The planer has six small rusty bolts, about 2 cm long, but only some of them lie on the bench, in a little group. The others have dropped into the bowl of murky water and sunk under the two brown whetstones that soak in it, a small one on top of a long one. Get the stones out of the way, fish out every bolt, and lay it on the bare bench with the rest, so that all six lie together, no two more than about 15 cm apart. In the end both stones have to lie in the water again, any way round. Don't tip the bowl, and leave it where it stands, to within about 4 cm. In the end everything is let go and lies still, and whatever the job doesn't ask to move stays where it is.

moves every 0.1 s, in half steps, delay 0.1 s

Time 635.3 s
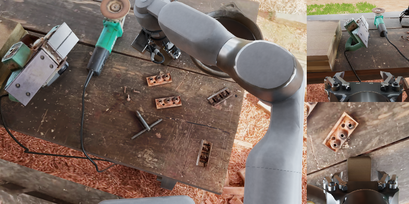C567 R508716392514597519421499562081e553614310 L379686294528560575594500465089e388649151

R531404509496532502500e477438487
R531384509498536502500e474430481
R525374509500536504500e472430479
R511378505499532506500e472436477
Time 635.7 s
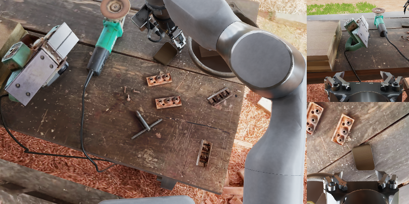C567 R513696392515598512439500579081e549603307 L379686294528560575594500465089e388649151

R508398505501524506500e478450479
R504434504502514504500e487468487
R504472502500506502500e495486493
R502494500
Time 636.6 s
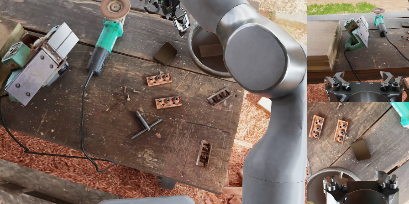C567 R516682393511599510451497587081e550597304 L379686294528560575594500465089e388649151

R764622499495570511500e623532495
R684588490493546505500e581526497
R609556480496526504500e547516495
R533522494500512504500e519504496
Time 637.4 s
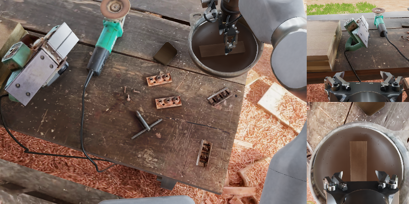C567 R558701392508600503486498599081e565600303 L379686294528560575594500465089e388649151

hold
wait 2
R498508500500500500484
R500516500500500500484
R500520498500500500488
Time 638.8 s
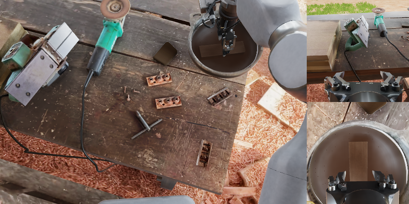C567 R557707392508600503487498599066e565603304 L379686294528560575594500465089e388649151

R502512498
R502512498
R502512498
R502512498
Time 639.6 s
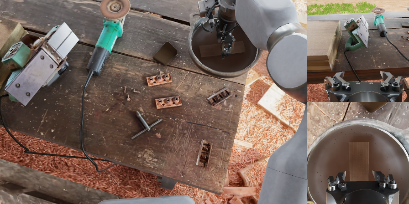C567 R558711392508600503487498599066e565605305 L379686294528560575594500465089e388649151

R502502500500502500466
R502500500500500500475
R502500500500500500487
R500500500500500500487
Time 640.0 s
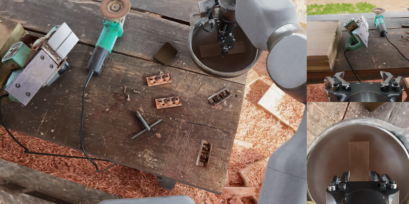C567 R558711392508600503487498599046e565602304 L379686294528560575594500465089e388649151

R500500500500500500487
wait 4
R496472496e499478492
R490412481500496500490e491428473
R487360468e485388450
R495374471e487402450
R504442482e495452473
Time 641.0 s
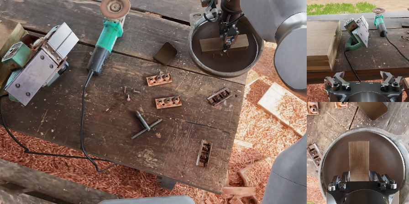C567 R556690387507600504485497599046e564592299 L379686294528560575594500465089e388649151

R503492490
R500502496
hold
hold
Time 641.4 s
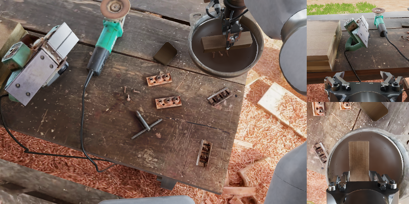C567 R556689386508600503485498599046e563587297 L379686294528560575594500465089e388649151

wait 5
R496500496e502494496
R490498481500498502490e506482487
R480496460e511468473
R475496439e516454462
R467498418500496502490e519446452
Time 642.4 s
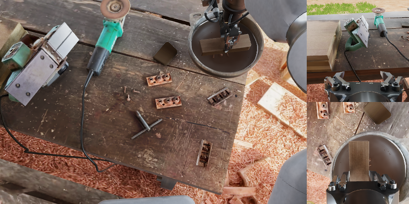C567 R553688379507600504485497599046e565581292 L379686294528560575594500465089e388649151

R465500400498494502490e520442442
R468502388496494500490e521444438
R470506384498494500490e521450436
R474506387498494500490e521454438
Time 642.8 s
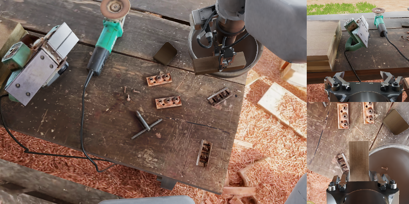C567 R546688360506600505481497598046e569571281 L379686294528560575594500465089e388649151

R481508395498494498490e518464446
R487508418e513474457
R494506447e507484473
R498502478e503494490
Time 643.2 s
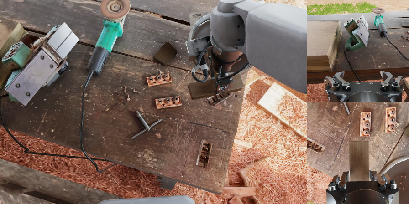C567 R544689343507600504479498598046e572565272 L379686294528560575594500465089e388649151

R499500494
hold
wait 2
R495536487498498500490e510514515
R485610454e532546542
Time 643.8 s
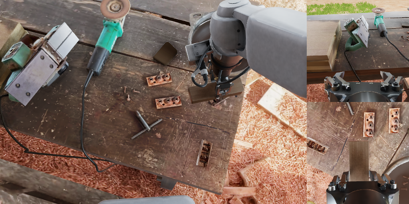C567 R544691343507600505479497598046e574567273 L379686294528560575594500465089e388649151

R477660417498494500490e548570558
R478634411494492501490e541564547
R484560448496496502490e520532522
R493512489
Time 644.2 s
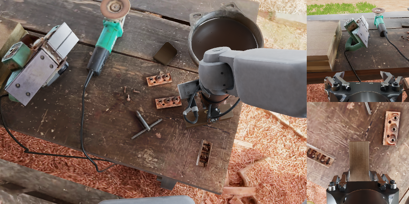C567 R541715330508600504477498597046e579575280 L379686294528560575594500465089e388649151

R496498502
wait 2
R498504500
R498508500
R498510500
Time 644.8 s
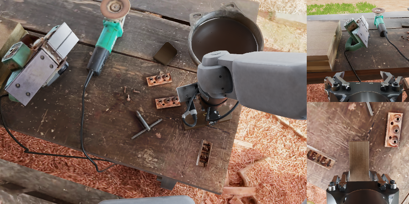C567 R540715330507600504476497597046e579576280 L379686294528560575594500465089e388649151

R498510500e477492508
R500510500e471488507
R504508500
R504504500500500500521
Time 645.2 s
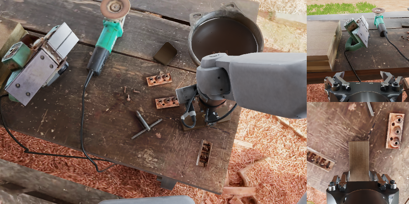C567 R540717330507600504476497597046e577575281 L379686294528560575594500465089e388649151

R502502500500500500521
R502502500498500500516
R502502500498500500505
hold
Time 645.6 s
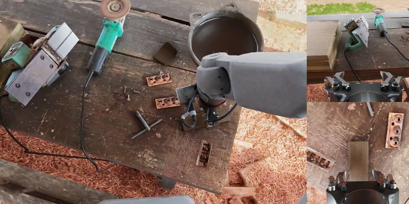C567 R540716331507600504476497597065e576575281 L379686294528560575594500465089e388649151

R502504496
R502504496
R502502498
hold
R502502498
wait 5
R507482507500506498500e495490491
R517432526500522498500e487466468
R521372551502540504500e480440440
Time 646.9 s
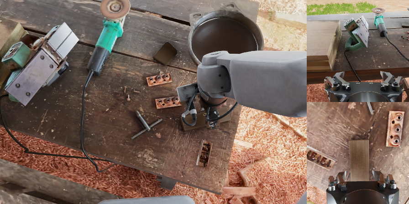C567 R542712331508600501483500599065e575572278 L379686294528560575594500465089e388649151

R513332564505548511500e476430421
R500332556507544513500e478438423
R494378538507528511500e486460444
R498446518503510506500e495484475
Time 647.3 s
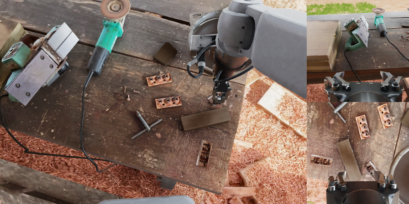C567 R543682340500600502511498599065e571562267 L379686294528560575594500465089e388649151

R502488504
hold
hold
hold
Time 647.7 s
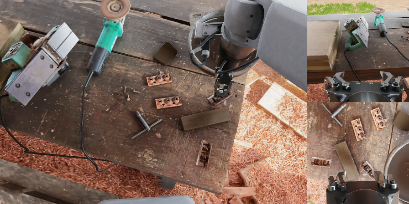C567 R543680341499600502512498599065e571560265 L379686294528560575594500465089e388649151

R496502502502502500500e498500500
R489504511504506504500e500502504
R482510520505512511500e501506510
R476514534506518515500e502508514
R475516546508524517500e502512518
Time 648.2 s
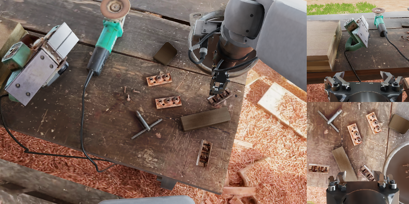C567 R539682345493600506520496598065e571561266 L379686294528560575594500465089e388649151

R474516557510530519500e504514523
R481518566512534519500e504516523
R488520573512540519500e503518525
R500520576512544519500e505520527
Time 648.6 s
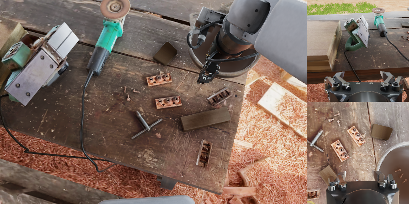C567 R535685358481597518545493589065e571564271 L379686294528560575594500465089e388649151

R513522580512546517500e505520527
R528524577510550515500e505522527
R539526571507552513500e505524527
R552530562505552509500e505524527
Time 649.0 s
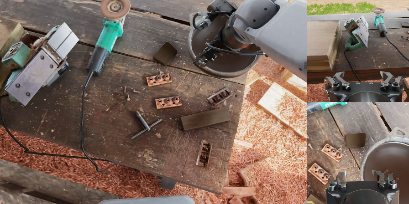C567 R539690373479592532574494567065e572568276 L379686294528560575594500465089e388649151

R560532555503550506500e505524525
R564534541500548504500e503522525
R567534531498546502500e504522521
R562534521498540502500e504520519
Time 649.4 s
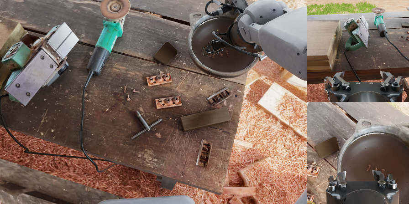C567 R552696382488591539593496536065e573573281 L379686294528560575594500465089e388649151

R557532512498534502500e504516515
R547526507496528500500e503514512
R536518504496520500500e503510508
R520510500498512500500e502506504
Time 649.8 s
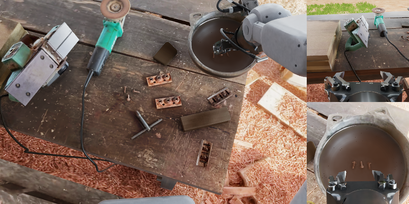C567 R561702383496592539599498517065e573575284 L379686294528560575594500465089e388649151

R510506499e502502500
R502502498
hold
hold
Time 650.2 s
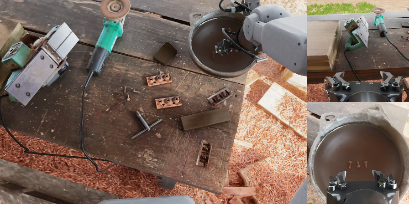C567 R563702383497592539599497514065e573576284 L379686294528560575594500465089e388649151

hold
R500512504500500500460
R499522508500500500460
R499526510500500500469
R499522512500500500487
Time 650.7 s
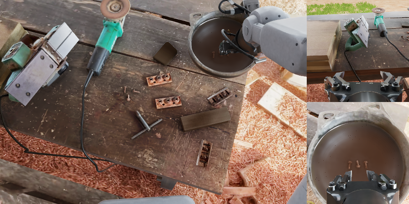C567 R563706384497592538599497514027e573578286 L379686294528560575594500465089e388649151

R497520512
R495518510
R495512508
R497510508e511514505
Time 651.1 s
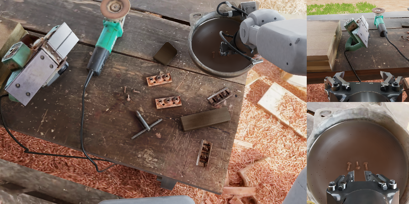C567 R563710385497592538599497514024e573581289 L379686294528560575594500465089e388649151

R497510508e513514506
R497514506
R497512506
R499510506
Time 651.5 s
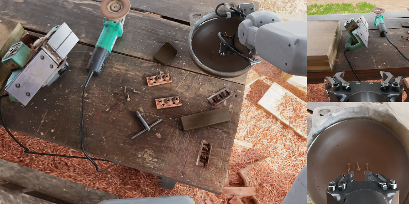C567 R562712386497592538599498514024e574583290 L379686294528560575594500465089e388649151

R499508506
R497508506
R495508506
R495508506
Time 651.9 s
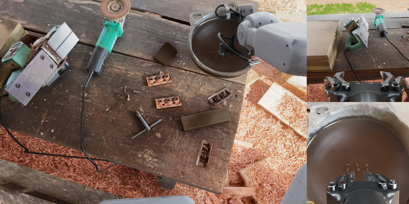C567 R563714387497592538599497514024e574585291 L379686294528560575594500465089e388649151

R497506506e512510503
R497506506e512510501
R497508506
R498508504
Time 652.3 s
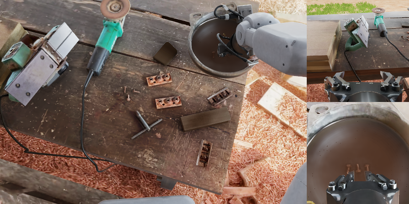C567 R562715388497592538599498514024e575586292 L379686294528560575594500465089e388649151

R499508506
R499508506
R497506506
R496502504502498500476
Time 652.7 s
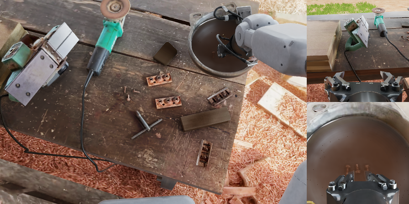C567 R563717389497592538599497514024e575588293 L379686294528560575594500465089e388649151

R496500502502498500476
R496502498500500500485
R498502498498500500488
R498502498498500500488
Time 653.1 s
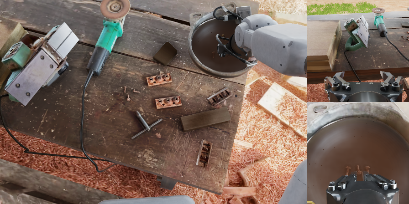C567 R562717389497592539599497514012e575588293 L379686294528560575594500465089e388649151

R498502500500500500488
R498502500
R496502498
R496500498
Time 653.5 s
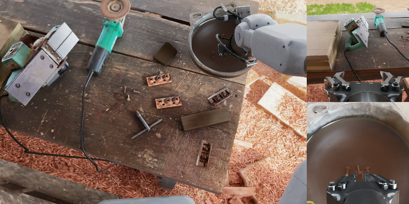C567 R562717389497592539599497514012e575587292 L379686294528560575594500465089e388649151

hold
R496502498
R496502498
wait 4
R481472494504496502490e510482483
R441406484518490504490e532448443
R410348476530486505490e548424409
R411368470525484507490e539440418
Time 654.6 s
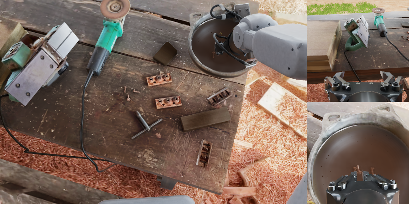C567 R553700387493587549598497519012e579581286 L379686294528560575594500465089e388649151

R452440479510492503490e518474460
R493490491
hold
hold
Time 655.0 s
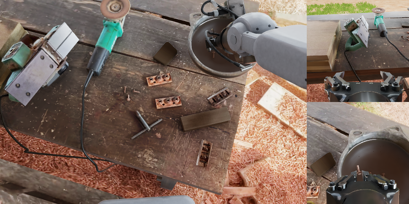C567 R547693384490585552597497522012e581576279 L379686294528560575594500465089e388649151

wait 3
R443498492504490500490e489498505
R316498458510470503490e460492520
R214502408511452505490e432488531
R309508421506466505490e453492521
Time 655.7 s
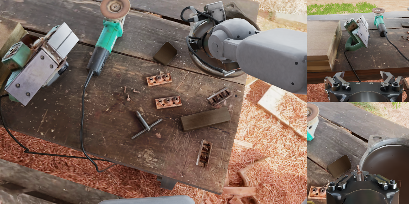C567 R515692378479581556592497539012e577575281 L379686294528560575594500465089e388649151

R390510436502480502490e473498511
R453502473502492500490e487500505
R468502478500494500490
hold
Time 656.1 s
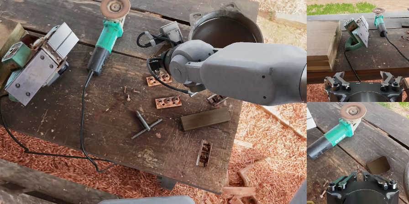C567 R502693371474580554588497547012e571574284 L379686294528560575594500465089e388649151

hold
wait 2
R484530496496496498490e484512520
R445592486489490493490e447544561
R409640470483484490490e418574590
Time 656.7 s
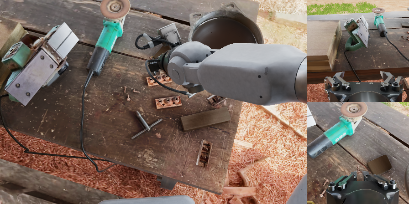C567 R497701369475582551587496549012e567578288 L379686294528560575594500465089e388649151

R415622467485486492490e429570575
R459556485492494497490e468536533
R490508503
R497496506
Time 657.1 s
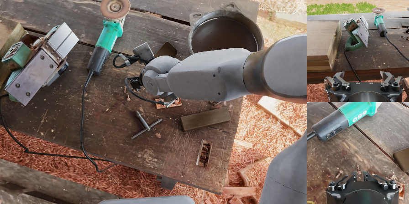C567 R487716365475586544584497554012e558586298 L379686294528560575594500465089e388649151

hold
hold
hold
R498504500
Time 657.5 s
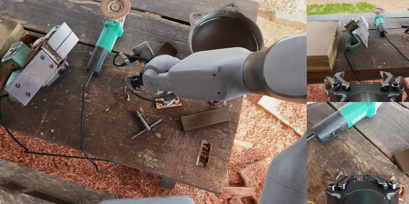C567 R487716365475586544584497554012e559587298 L379686294528560575594500465089e388649151

R500508500
R500510500e525526511
R500510500e531530511
R500510500
R498506500
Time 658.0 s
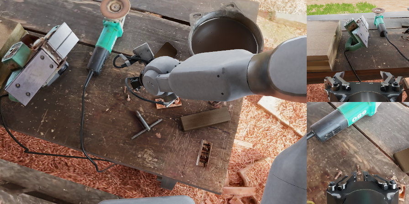C567 R487718365475586543584497555012e562590299 L379686294528560575594500465089e388649151

R502502502500500500516
R500500502500500500516e510508501
R500500500500500500513e510508501
R500502500500500500505
